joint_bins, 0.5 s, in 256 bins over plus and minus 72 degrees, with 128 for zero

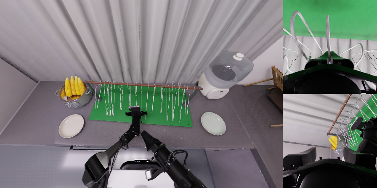R joints 65 67 -89 -33 47 -72, 219 -30 417, 75 62 -21, -1 -31 -95, 60. L joints -43 114 -89 70 41 -91, 478 31 139, 89 2 -45, -4 100 -4, 2. Camera 150 -9 865, 53 0 -85, 0 -100 0

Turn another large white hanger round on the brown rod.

128 128 128 128 128 128 179 128 128 128 127 129 128 0
